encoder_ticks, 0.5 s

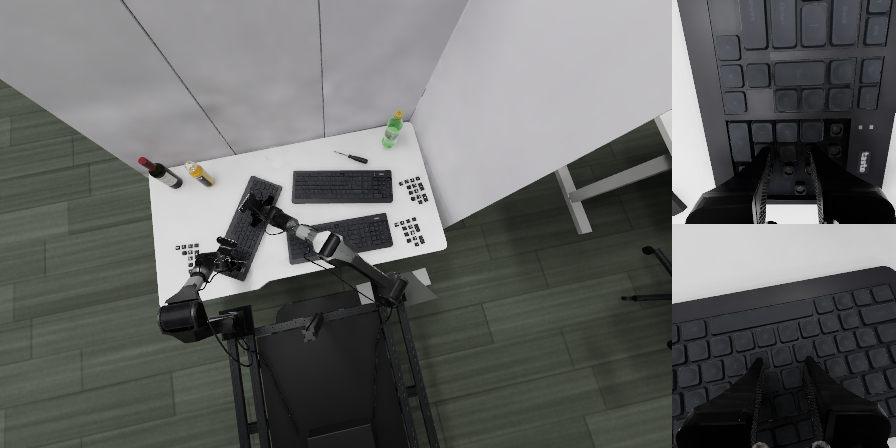R joints 49 150 -121 -5 32 5, 427 166 25, 42 45 -79, 74 -67 1, 30. L joints -3 91 -32 2 31 27, 221 303 25, 2 3 -100, -50 -87 -4, 31. Camera 49 -102 1230, 20 -4 -98, -19 -98 0
2606,3752,666,1997,2413,2100,30,2009,3082,1685,2076,2406,2358,31

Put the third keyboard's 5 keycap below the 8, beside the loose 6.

2609,3764,668,2006,2415,2092,31,2012,3089,1693,2070,2395,2369,22
